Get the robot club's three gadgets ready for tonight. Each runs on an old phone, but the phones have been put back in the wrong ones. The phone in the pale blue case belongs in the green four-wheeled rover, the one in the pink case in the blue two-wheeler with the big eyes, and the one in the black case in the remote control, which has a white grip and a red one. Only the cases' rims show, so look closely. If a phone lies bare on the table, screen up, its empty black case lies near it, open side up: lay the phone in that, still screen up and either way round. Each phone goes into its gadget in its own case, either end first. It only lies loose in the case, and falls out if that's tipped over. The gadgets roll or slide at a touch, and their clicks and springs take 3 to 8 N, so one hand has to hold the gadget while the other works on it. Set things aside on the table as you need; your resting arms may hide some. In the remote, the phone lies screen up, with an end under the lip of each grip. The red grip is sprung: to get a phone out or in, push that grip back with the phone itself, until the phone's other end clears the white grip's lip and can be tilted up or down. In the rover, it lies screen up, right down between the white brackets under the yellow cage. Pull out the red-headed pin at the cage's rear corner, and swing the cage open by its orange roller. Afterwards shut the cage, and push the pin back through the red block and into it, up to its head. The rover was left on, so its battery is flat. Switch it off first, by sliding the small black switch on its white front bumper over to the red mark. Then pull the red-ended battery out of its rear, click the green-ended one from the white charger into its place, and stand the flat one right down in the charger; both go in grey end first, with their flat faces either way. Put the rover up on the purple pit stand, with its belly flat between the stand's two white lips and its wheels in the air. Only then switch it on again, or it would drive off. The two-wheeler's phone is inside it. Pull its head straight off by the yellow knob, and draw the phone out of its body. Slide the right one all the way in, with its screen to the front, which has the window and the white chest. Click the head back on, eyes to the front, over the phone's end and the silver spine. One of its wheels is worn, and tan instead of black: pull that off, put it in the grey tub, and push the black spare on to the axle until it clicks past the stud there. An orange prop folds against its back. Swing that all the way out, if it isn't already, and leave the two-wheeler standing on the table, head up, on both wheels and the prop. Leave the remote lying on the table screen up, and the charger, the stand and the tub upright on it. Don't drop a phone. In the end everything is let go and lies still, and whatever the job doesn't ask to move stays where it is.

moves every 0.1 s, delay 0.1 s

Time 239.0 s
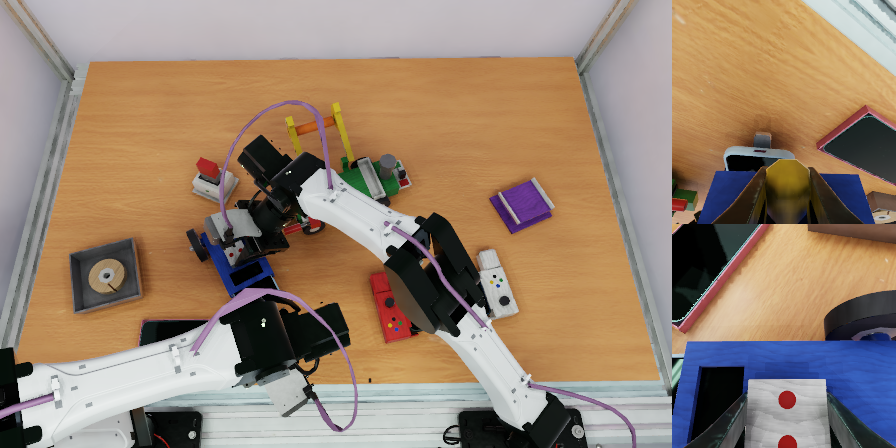C568 R454708322437569464451501587036 L470694282484596522419501441020

L462487508500486500490
L459490510500484499490
L453494511500482499490
L453497510500482499490
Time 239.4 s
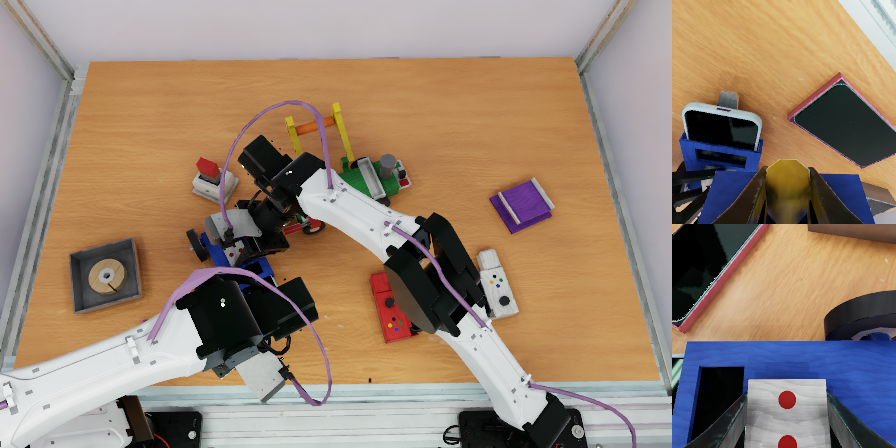C568 R454708322437569464451501587036 L460692285482596520429501430020

L456500509499484499490
L456501510499485499490
L457501510499486499490
L461501509500487499490
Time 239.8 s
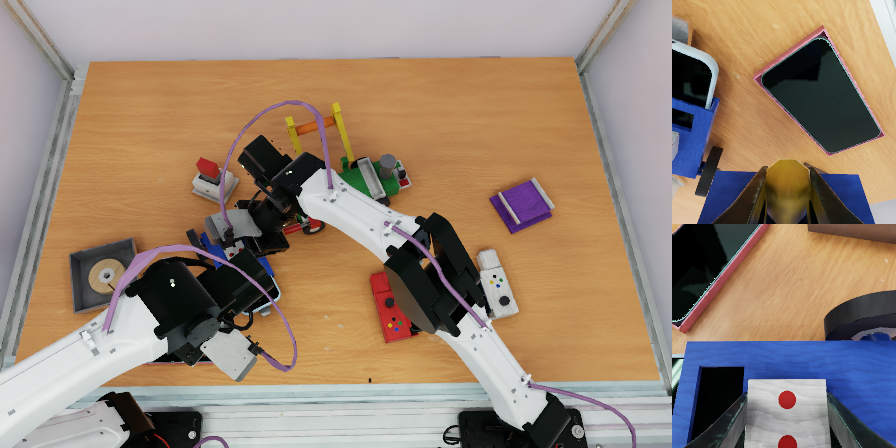C568 R454708322437569464451501587036 L443693289477596514447500415020

L462501510500488498490
L461501511501488498490
L463502512501489498490
L464502513502488498490
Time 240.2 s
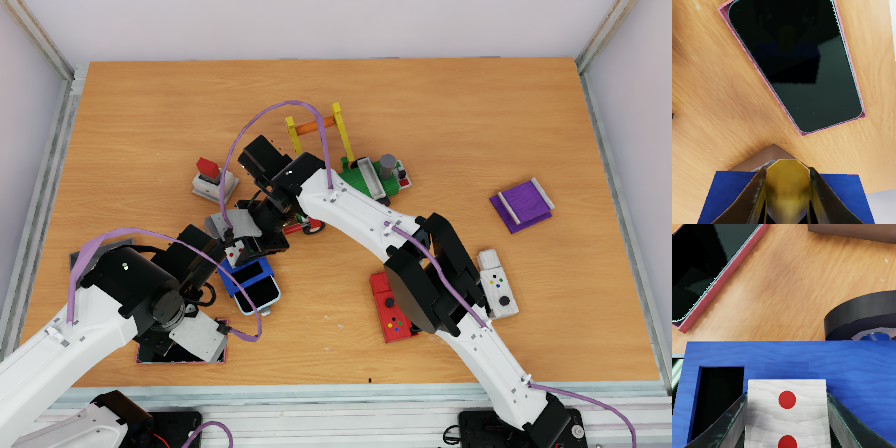C568 R454708322437569464451501587036 L432694291475596509460499408020

L464502515502489497490
L466502515503489497490
L464502516503489497490
L464503516503489498490
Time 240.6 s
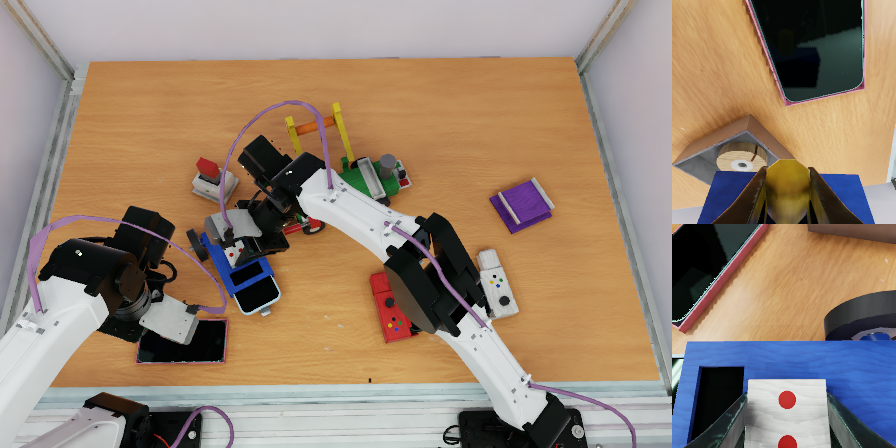C568 R454708322437569464451501587036 L420695293474596505476499403020

L465503516502490498490
L463504517502489498490
L462503520503489498490
L464501521504490498490
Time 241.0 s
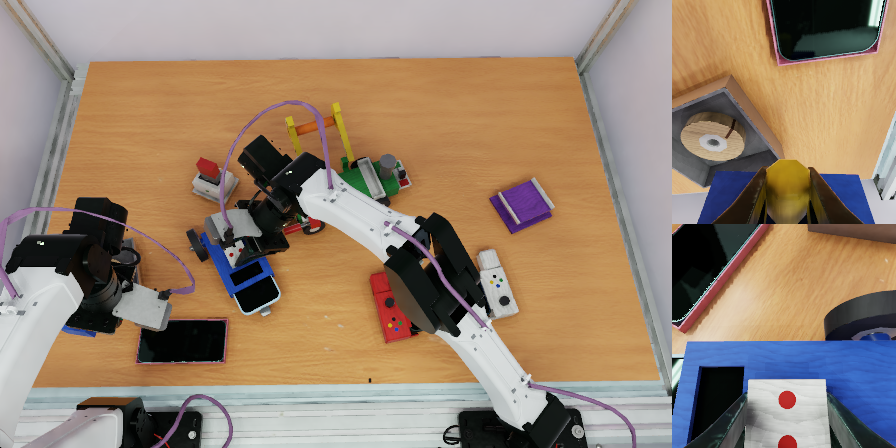C568 R454708322437569464451501587036 L406698294474597497494495400020

L463499524506489498490
L461497526507488499490
L456498527507486499490
L467497523506491499490
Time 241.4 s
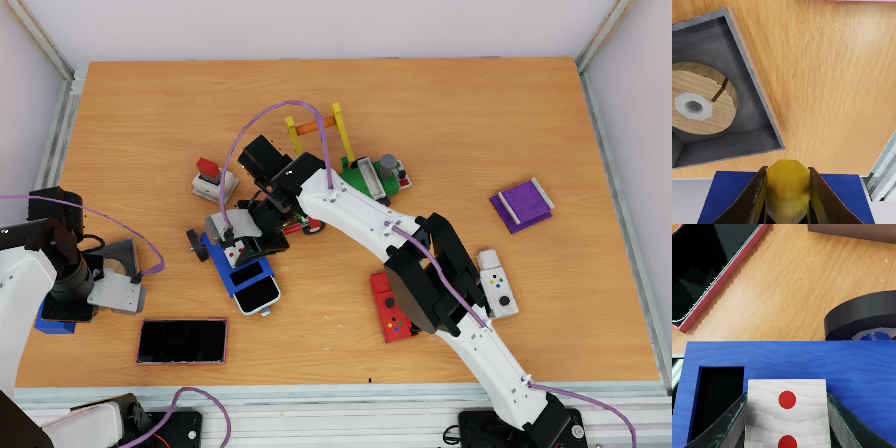C568 R454708322437569464451501587036 L396699298475597493507495400020

L466499523506491499490
L464500523506490500490
L459501522506487500490
L457507522506486500490
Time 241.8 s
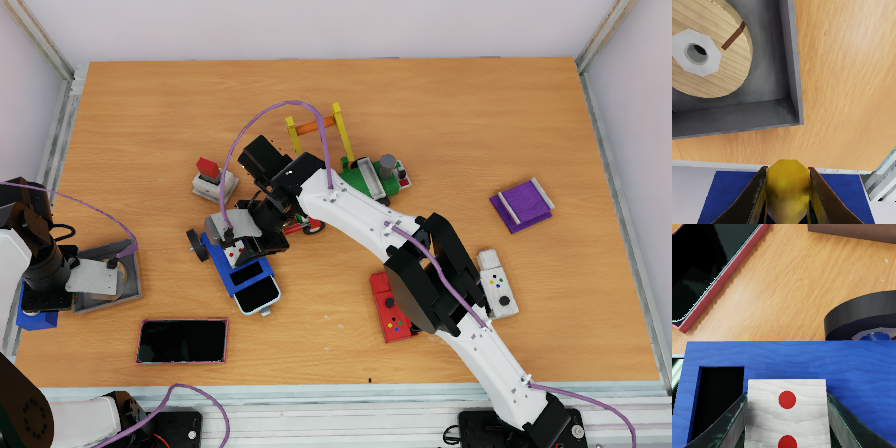C568 R454708322437569464451501587036 L386702301477597490519495402020

L459510522506487501490
L470507519506491501490
L475508517507492501490
L477508516507493502490
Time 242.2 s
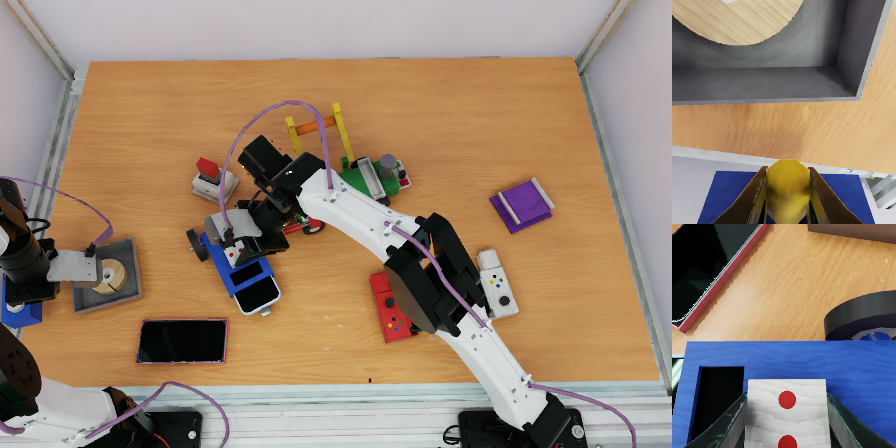C568 R454708322437569464451501587036 L377707304478597488529494404020

L480505515507493502490
L482508514506494501490
L485508514507495502490
L487504513507496502490
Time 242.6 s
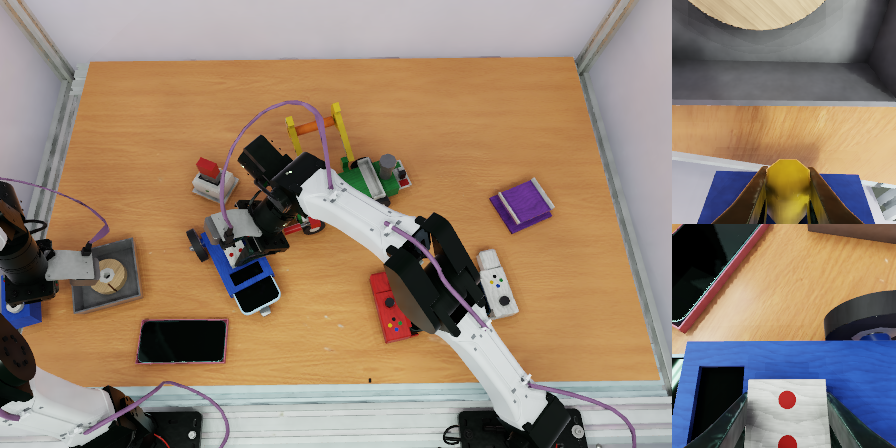C568 R454708322437569464451501587036 L374711305479597487532495406020

L489505511506497501490
L491506508505497501490
L493506506505498500490
L494507504504498500490
